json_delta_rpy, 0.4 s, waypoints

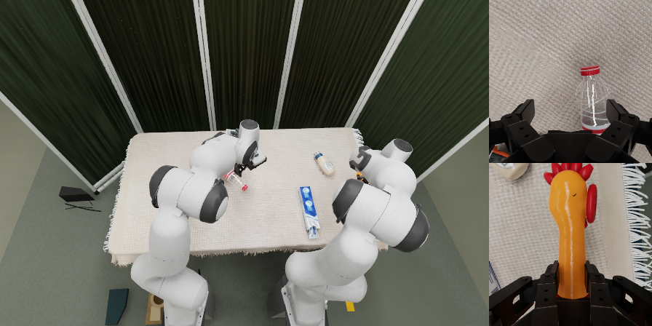R 409 -566 168, 0 1 -100, -18 -98 -1, 27. L 531 -23 124, -6 -1 -100, -57 82 2, 85. Camera -148 38 1245, 54 -4 -84, -3 -100 3

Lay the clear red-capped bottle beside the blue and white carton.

{"right": {"position": {"x": 0.2, "y": 0.2, "z": 0.0}, "grip": 0.00}, "left": {"position": {"x": 34.8, "y": 92.7, "z": -1.7}, "rotation": {"roll": 0.8, "pitch": -3.1, "yaw": 9.5}}}
